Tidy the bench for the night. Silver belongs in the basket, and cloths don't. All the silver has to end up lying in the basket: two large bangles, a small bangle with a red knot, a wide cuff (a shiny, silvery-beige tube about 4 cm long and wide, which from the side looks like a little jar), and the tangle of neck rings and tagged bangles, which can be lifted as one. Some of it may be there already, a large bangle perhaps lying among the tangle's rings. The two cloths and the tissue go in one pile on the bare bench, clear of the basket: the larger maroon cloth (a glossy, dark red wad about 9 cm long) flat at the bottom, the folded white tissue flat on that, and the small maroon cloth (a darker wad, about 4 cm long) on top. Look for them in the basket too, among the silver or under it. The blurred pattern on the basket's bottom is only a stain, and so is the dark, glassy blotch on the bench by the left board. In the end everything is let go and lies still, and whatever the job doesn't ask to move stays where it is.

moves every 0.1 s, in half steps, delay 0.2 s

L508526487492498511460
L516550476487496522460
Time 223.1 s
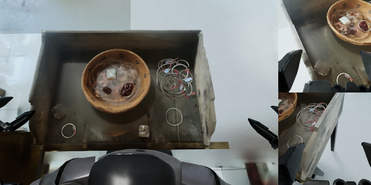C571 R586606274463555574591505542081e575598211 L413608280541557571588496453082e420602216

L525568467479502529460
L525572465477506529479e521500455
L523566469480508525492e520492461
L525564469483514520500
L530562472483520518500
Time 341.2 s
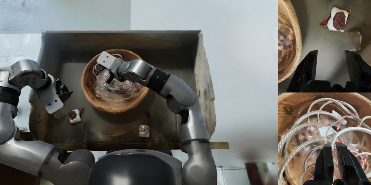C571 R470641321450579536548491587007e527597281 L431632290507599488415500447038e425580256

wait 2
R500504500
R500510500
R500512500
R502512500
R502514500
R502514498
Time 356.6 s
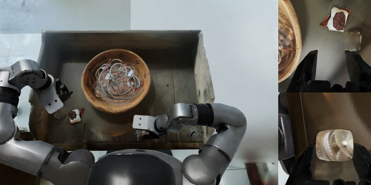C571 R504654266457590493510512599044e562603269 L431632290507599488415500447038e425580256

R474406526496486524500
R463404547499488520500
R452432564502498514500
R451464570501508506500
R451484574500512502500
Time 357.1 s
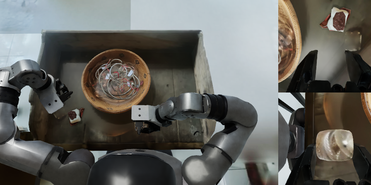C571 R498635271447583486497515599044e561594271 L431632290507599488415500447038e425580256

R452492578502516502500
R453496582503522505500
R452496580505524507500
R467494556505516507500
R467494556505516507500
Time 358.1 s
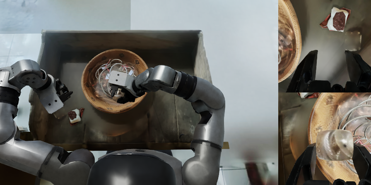C571 R478635297439579500519515597044e543596280 L431632290507599488415500447038e425580256

R481518544506512503500
R490518525506508501500
R496522516504504501500
R492526511
R494518513504502501500
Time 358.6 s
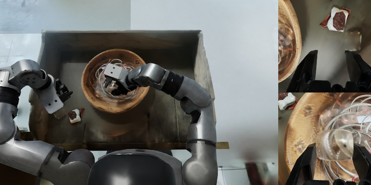C571 R474643304438579506527514595044e537599281 L431632290507599488415500447038e425580256

R495514509
R497510508
R497508508
R495504505
R495504505
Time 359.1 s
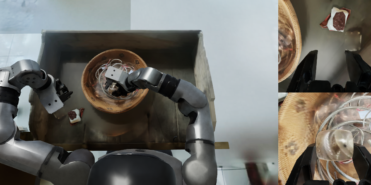C571 R473648305439579507528513595044e536602281 L431632290507599488415500447038e425580256

R497504506
R497504506
R497502504
hold
R498496502
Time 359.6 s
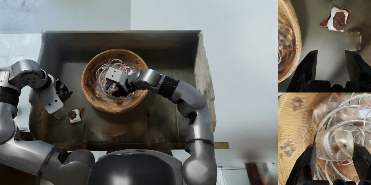C571 R473650306438578507528513595044e536603280 L431632290507599488415500447038e425580256

R498496502
R498496500
R498496500
R496496499
R496496499
R496496499
R498496500
R498496500
R498496500
R498496500
R498496500
R498496500
R498496500
R498496500
R498496500
R498496500
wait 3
R498498500500500500526
R500500500500500500526
R500500502500502500517
R502500502
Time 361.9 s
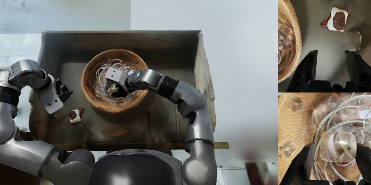C571 R473650306438578507527513595066e536603280 L431632290507599488415500447038e425580256

R503502505
R504502503
R504502503
R518466503500500500500
R532430503
R562412505504498499500
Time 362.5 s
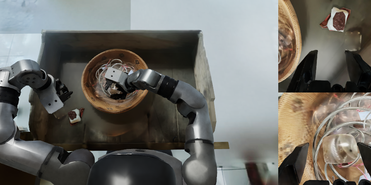C571 R473648306438578508527512595068e538601280 L431632290507599488415500447038e425580256

R580416506506498499500
R590448509509498497500
R579474510509500497500
R569490512509500495500
R557496512507500495500
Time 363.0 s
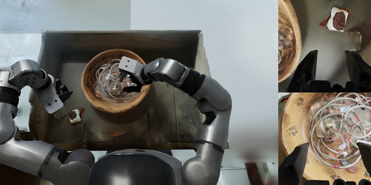C571 R489633308439578511526507596068e549593278 L431632290507599488415500447038e425580256

R549500513507502497500
R541504512504502499500
R537504512504504499500
R531504511505504497500
R527504510
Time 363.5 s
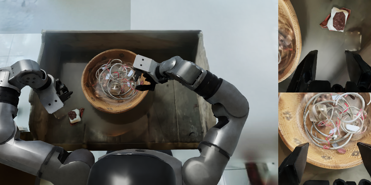C571 R499632310440579514526502596068e556591275 L431632290507599488415500447038e425580256

R523504509
R523506509
R521504509502504498500
R521504509
R521504509
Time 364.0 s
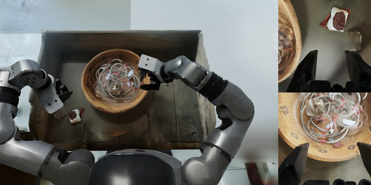C571 R503632311441579516526501597068e559590273 L431632290507599488415500447038e425580256

R517504509
R513504508
R511506506
R509504505
R509504507
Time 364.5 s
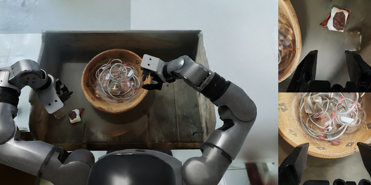C571 R504632311441579516526500597068e559590273 L431632290507599488415500447038e425580256

R509504507
R509504507
R509504507
R509504505
R507504505
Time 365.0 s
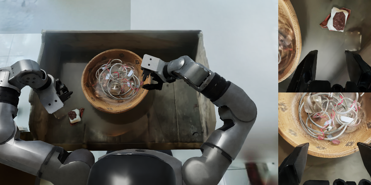C571 R504632311441579516526500597068e560590273 L431632290507599488415500447038e425580256

R507504505
R509504507
R509504505
R509504505
R507504505
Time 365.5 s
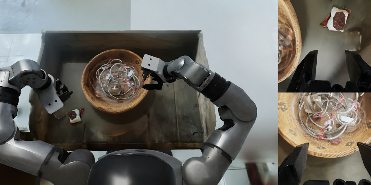C571 R504632311441579516526500597068e560590273 L431632290507599488415500447038e425580256

R509504507
R509504507
R509504505
R507504505
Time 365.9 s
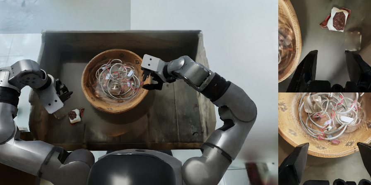C571 R504632311441579516526500597068e560590273 L431632290507599488415500447038e425580256

R507504505
R507504507
R507504505
R507504505
R507504505
R509504505
R507502505
R507504505
R509504507
R507504505
R507504505
R507504505
R507504505
R507504505
R507502505
R507502505
R505502505
done
